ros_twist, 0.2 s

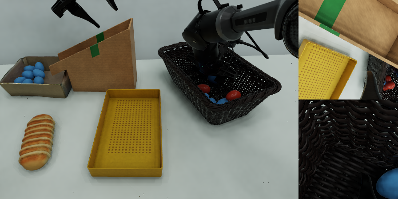R 560 -164 28, 39 -31 -87, -68 -74 -4, 48. L 522 123 238, 28 -45 -85, 43 -73 53, 48. Camera 29 13 416, 75 2 -66, 1 -100 -2

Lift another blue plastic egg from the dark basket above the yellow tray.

right_twist: {linear: {x: 0.003, y: -0.003, z: -0.005}, angular: {x: 0.00, y: 0.00, z: 0.00}}
right_gripper: {position: 0.048}
left_twist: {linear: {x: -0.012, y: 0.000, z: 0.007}, angular: {x: -0.06, y: 0.04, z: 0.03}}
left_gripper: {position: 0.049}
